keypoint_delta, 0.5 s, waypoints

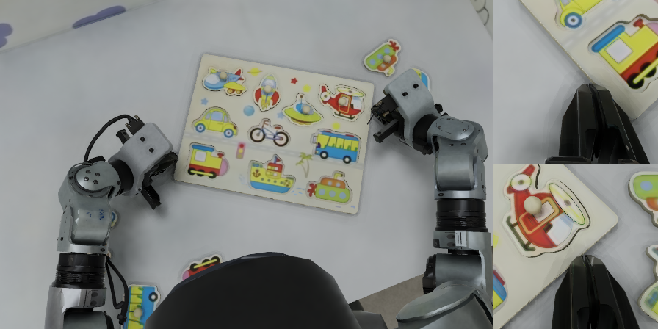R 219 701 270, -43 70 57, 80 1 59, 0. L -122 701 187, 55 71 44, 61 2 -79, 0. Camera 712, 0 97 24, 100 0 0

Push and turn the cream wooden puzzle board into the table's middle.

R448500542502502499501502499 L485501453504500497504500497
